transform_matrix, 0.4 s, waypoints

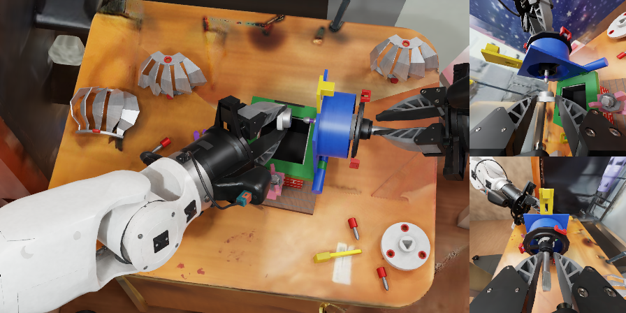R 445 -184 175, 20 83 -53, 97 -23 0, 21. L 469 -44 156, 62 -70 -37, -52 -1 -85, 32. Camera 95 19 924, 39 -1 -92, -2 -100 0
right matrix: 0.116 0.974 0.196 0.445 0.513 -0.228 0.828 -0.184 0.851 0.005 -0.525 0.175; gripper: 0.021
left matrix: -0.591 -0.521 0.616 0.469 -0.718 -0.007 -0.696 -0.044 0.366 -0.854 -0.370 0.156; gripper: 0.032

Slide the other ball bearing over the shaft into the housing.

right matrix: 0.118 0.974 0.194 0.445 0.514 -0.227 0.827 -0.178 0.850 0.002 -0.527 0.171; gripper: 0.020
left matrix: -0.591 -0.522 0.616 0.469 -0.719 -0.007 -0.695 -0.044 0.367 -0.853 -0.371 0.156; gripper: 0.022
